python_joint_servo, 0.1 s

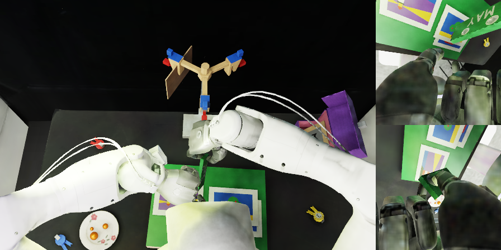R joints 127 -27 -23 95 -98 28 27, 404 5 298, 0 -17 -98, -45 -88 16, 8, tips -42 -89 193, -39 -102 193, -22 -77 99, -1 -79 92, 17 -86 81. L joints 143 -50 -47 123 -131 -31 31, 302 39 281, 30 -34 -89, -35 -91 23, 26, tips -45 81 195, -43 114 196, -20 76 100, 0 78 94, 19 84 83. Camera 49 44 1232, 45 1 -90, 2 -100 -1
right.servo_j([2.215, -0.469, -0.399, 1.665, -1.703, 0.484, 0.463])
right.gripper.move(0.008)
right.move_thumb(-0.042, -0.089, 0.193)
right.move_index(-0.039, -0.102, 0.193)
right.move_middle(-0.022, -0.077, 0.099)
right.move_ring(-0.001, -0.079, 0.092)
right.move_little(0.017, -0.086, 0.081)
left.servo_j([2.490, -0.878, -0.826, 2.141, -2.291, -0.546, 0.548])
left.gripper.move(0.026)
left.move_thumb(-0.045, 0.081, 0.195)
left.move_index(-0.043, 0.114, 0.196)
left.move_middle(-0.020, 0.076, 0.100)
left.move_ring(0.000, 0.078, 0.094)
left.move_little(0.019, 0.084, 0.083)

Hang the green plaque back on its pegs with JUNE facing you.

right.gripper.move(0.000)
right.move_index(-0.039, -0.101, 0.192)
left.servo_j([2.497, -0.893, -0.823, 2.149, -2.287, -0.540, 0.560])
left.gripper.move(0.028)
